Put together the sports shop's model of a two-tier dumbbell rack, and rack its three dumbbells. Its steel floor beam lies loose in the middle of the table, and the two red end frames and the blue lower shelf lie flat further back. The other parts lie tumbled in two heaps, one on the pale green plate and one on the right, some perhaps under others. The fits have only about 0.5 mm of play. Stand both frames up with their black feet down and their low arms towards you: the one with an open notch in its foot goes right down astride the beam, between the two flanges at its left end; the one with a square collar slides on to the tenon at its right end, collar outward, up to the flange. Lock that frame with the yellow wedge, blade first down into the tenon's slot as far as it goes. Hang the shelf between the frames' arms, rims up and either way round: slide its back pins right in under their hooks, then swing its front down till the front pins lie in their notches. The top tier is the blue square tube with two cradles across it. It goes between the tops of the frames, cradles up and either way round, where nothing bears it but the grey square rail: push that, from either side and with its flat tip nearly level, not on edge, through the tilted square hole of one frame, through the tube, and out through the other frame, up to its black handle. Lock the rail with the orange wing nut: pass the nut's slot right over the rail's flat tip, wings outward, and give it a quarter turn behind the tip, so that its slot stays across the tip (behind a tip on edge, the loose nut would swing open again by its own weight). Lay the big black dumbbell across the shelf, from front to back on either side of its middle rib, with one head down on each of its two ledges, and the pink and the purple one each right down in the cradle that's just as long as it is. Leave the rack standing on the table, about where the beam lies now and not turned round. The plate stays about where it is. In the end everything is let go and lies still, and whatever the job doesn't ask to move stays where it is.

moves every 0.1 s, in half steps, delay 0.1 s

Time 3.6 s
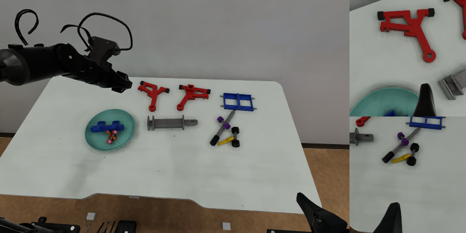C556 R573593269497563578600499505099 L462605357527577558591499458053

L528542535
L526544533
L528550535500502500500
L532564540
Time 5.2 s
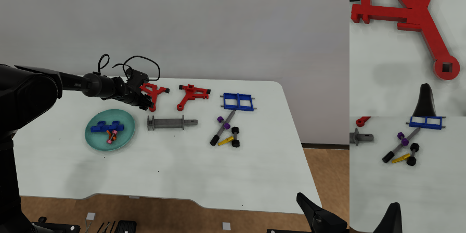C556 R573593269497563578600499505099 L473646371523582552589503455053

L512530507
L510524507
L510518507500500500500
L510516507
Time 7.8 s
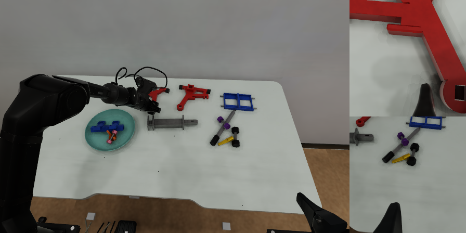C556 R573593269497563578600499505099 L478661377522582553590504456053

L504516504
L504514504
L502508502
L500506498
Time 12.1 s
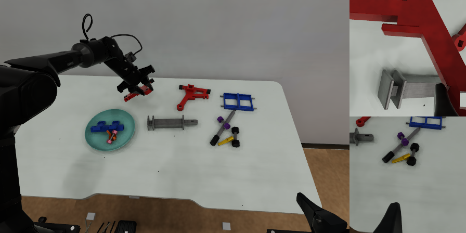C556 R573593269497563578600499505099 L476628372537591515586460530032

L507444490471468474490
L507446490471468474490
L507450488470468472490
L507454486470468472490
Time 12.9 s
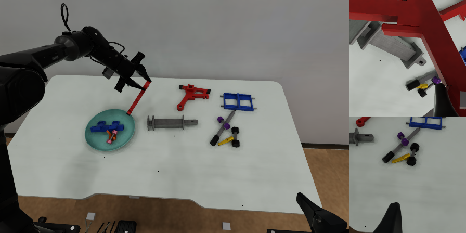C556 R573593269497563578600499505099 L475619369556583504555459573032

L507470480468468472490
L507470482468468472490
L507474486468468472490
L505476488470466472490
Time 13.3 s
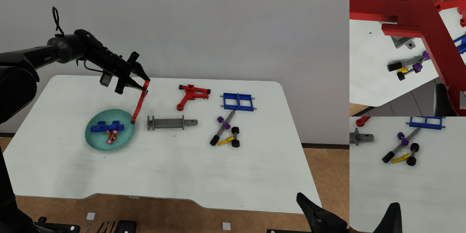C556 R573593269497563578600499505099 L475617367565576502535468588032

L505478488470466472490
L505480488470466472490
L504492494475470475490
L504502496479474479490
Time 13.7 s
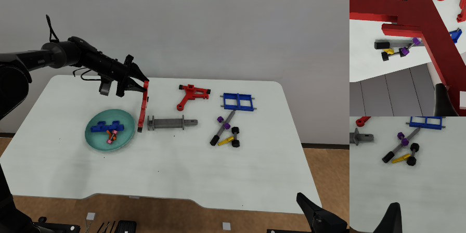C556 R573593269497563578600499505099 L474617364574567502515481597032

L504508498483480483490
L504506498487484487490
L504506498491490490490
L506510498496496492490
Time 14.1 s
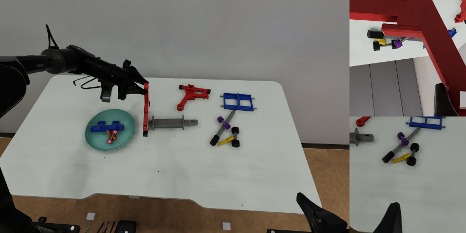C556 R573593269497563578600499505099 L474619363578563504504488599032

L506512498498500494490
L508516498
L506512498
L506506498
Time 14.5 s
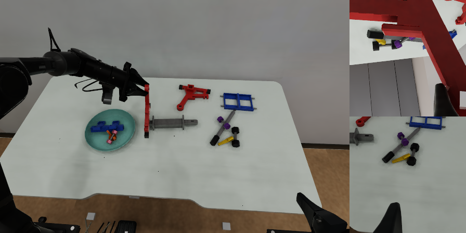C556 R573593269497563578600499505099 L475621363578562504503490599032

L506500498
L506498498
L504500498
L504500498
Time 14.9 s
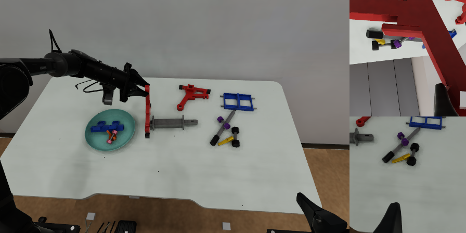C556 R573593269497563578600499505099 L475621363579561504502490599032

hold
hold
hold
L504502494
L508506492502504500490
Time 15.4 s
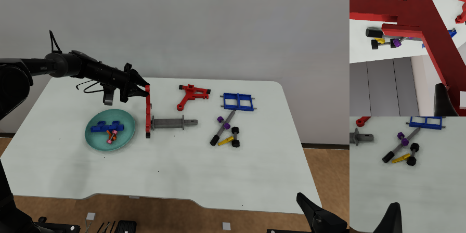C556 R573593269497563578600499505099 L475622363579561505502490599032

L508508492
L508508494
L506508496
L504510500
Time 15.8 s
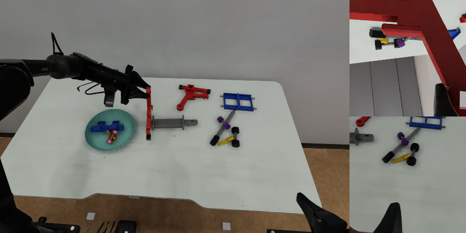C556 R573593269497563578600499505099 L476623362580560503504489599032

L500512502
L496512504500498500490
L498510502
L496506504
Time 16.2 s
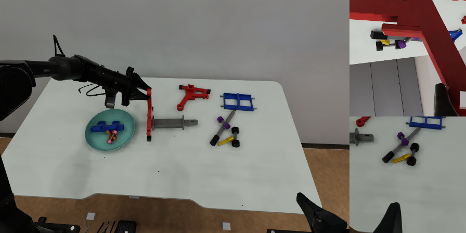C556 R573593269497563578600499505099 L477624361580560503504490599032

L496502504
L496502504
L496502504
L496502504
L496502504
L496500502
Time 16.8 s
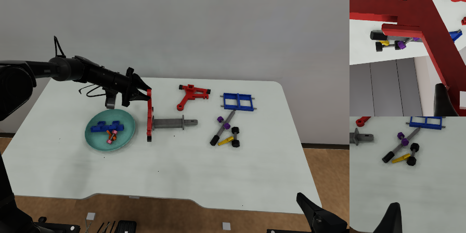C556 R573593269497563578600499505099 L476625361580560503504490599032

hold
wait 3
L498500504500498502490
L494500506498498504490
L496500506
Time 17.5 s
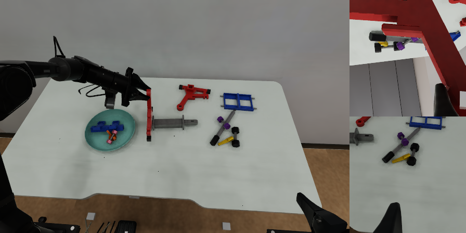C556 R573593269497563578600499505099 L476625362580560504503489599032

L496498504
L498498504
L498496504
L498498504
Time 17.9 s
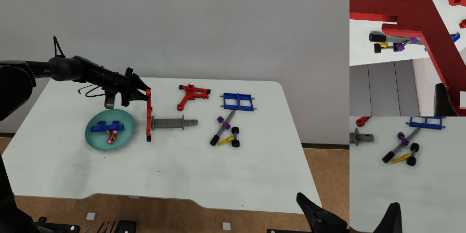C556 R573593269497563578600499505099 L476625362579561504502491600032

L498496504
L498498504
hold
hold
hold
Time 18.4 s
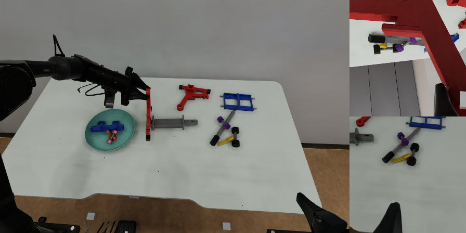C556 R573593269497563578600499505099 L475625362579562504503490599032

hold
L500506498
L500512498
L502514496498500498490
L502516496
L502514496
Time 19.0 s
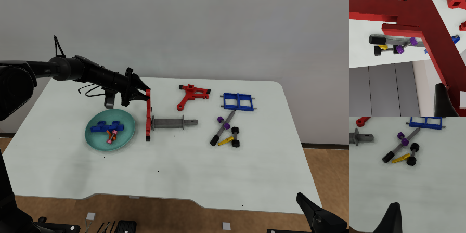C556 R573593269497563578600499505099 L475626362579562504503491600032

L502512496
L502514496500500496490
L502516494
L501518490498502494490
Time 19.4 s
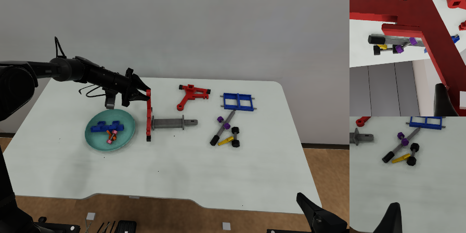C556 R573593269497563578600499505099 L476627363579561504502490600032

L499520490498502494490
L497518490498502494490
L499512490498502494490
L499510490498502494490
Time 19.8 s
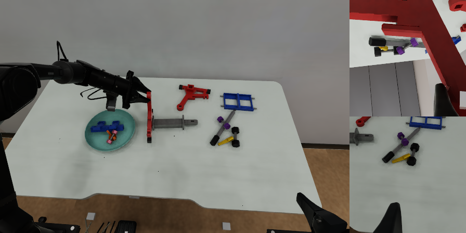C556 R573593269497563578600499505099 L476629362580560504503490599032

L500514492
L498518492498500498490
L498518494
L498520492
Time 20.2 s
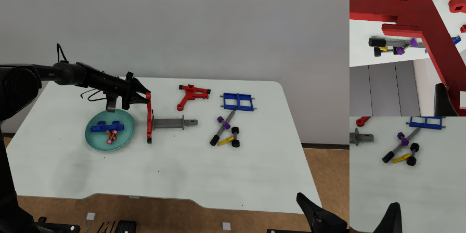C556 R573593269497563578600499505099 L475630363581559504503490600032

L496524492498498500490
L498524492
L498518494498500498490
L500512496500502496490
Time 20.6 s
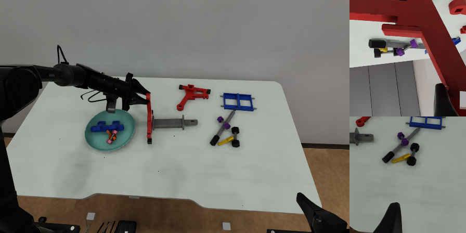C556 R573593269497563578600499505099 L475631362581559504502490599032

L500512498
L500510498500502494490
L500510498
L500512496
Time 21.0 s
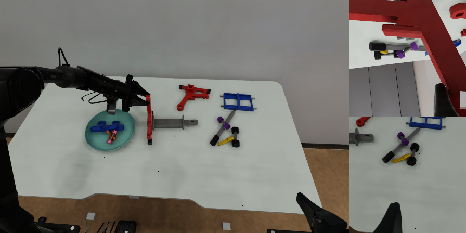C556 R573593269497563578600499505099 L474634363581558504502490600032

L500514496500500496490
L500514494
L500512494
L500514494
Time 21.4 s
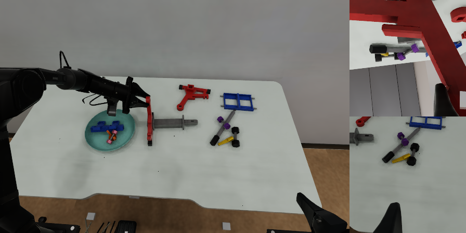C556 R573593269497563578600499505099 L474636363582557503503490599032

L500516494498498498490
L500520494
L500520494
L500518494
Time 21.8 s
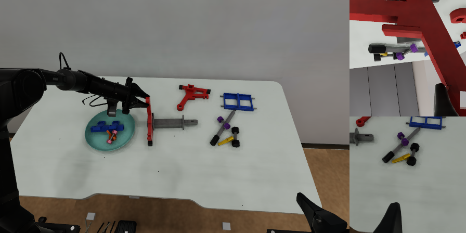C556 R573593269497563578600499505099 L474636363582557504502491600032

L500512494
L500508496
L502502498502502500490
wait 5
R503462526496504502460
R507424552490508507460
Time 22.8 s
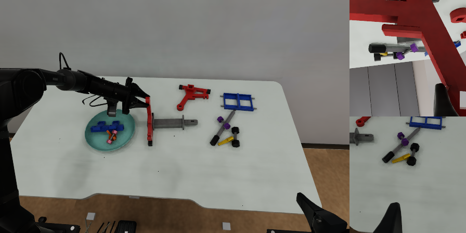C556 R572593269497563577600499505093 L474636363582556504502490600032

R505402584488512509467
R504400604490514507486
R498424604492512504495
R493442597492510504500
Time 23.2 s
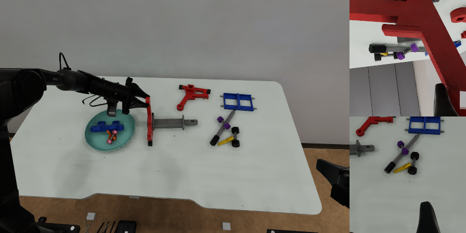C556 R572580281497569572600504501053 L474636363583556504502490599032

R493456589492510502500
R495470562496506500500
R491476565498506500500
R486480573498504500500
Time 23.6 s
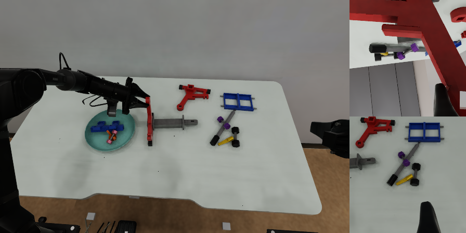C556 R571573293498573569600506496053 L474636363583556504502490599032

R483478587496506500500
R488482565
R486488567498504500500
R480492573498504500500
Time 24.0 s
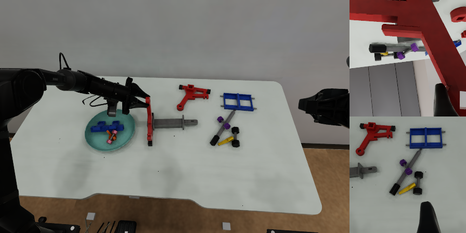C556 R569571303500575566600506494053 L474636363583556504502490599032

R475494588496504500500
R482494565
R478500565
R474506572498502498500
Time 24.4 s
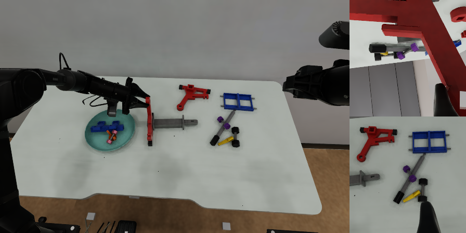C556 R565572314501578563599506492053 L474636363583556504502490599032

R467508584
R477506563
R475510561500502498500
R470514568500502498500
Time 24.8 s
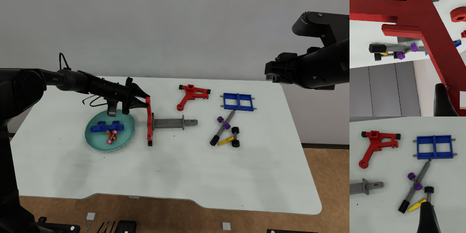C556 R561574325502579561599505490053 L474636363583556504502490599032

R462520578498504500500
R471516560
R471520556
R465524560500500498500
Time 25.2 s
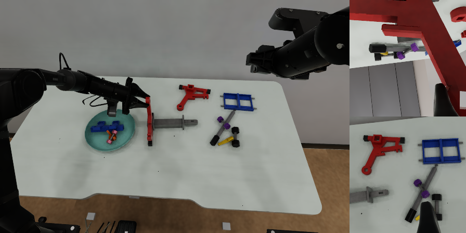C556 R556578334502580559599505489053 L474636363583556504502490599032

R458532572
R469524554
R469528552500502498500
R465532554
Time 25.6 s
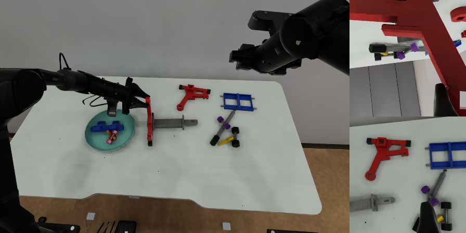C556 R550583343503581558599504488053 L474636363583556504502490599032

R457540564500502500500
R467530548
R466534546
R462538546500500498500
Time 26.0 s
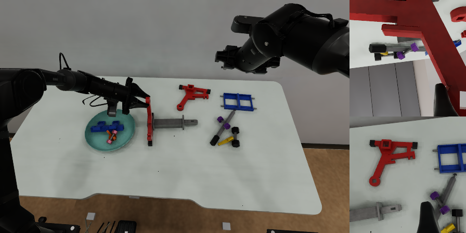C556 R545590350504583556599504487053 L474636363583556504502490599032

R455548555
R466536542
R466540538
R462544540502498498500
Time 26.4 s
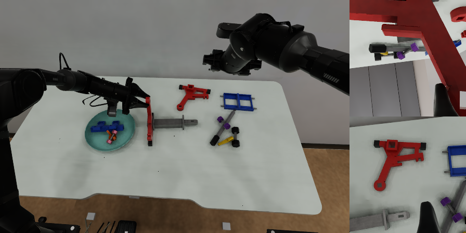C556 R539597357505583555599503487053 L474636363583556504502490599032

R454554547500498500500
R466540536
R466544532
R462548532
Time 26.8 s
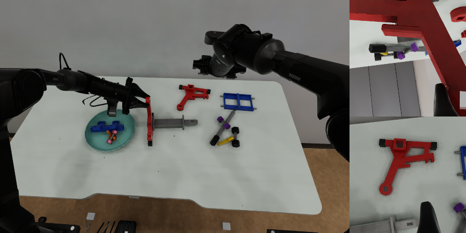C556 R534606362505584554599503487053 L474636363583556504502490599032

R454558537502500498500
R465546528
R465548526
R463552526500498500500
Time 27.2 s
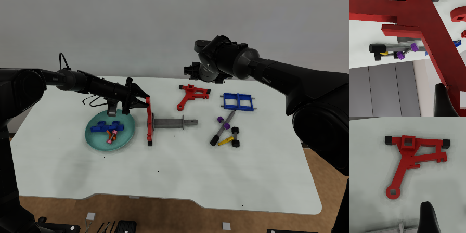C556 R528615366505585553599502487053 L474636363583556504502490599032

R456564530
R467548522
R467552518
R465556518502498498500
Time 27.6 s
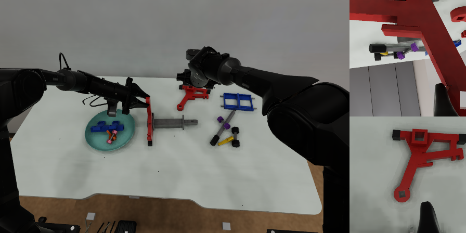C556 R523625369505586551599502487053 L474636363583556504502490599032

R457566520
R469550514
R469552512500498500500
R467558512
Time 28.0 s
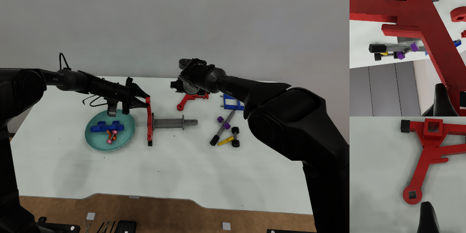C556 R518635371506586551599501488053 L474636363583556504502490599032

R463564514
R470554508
R476546505500498498500
R480536505
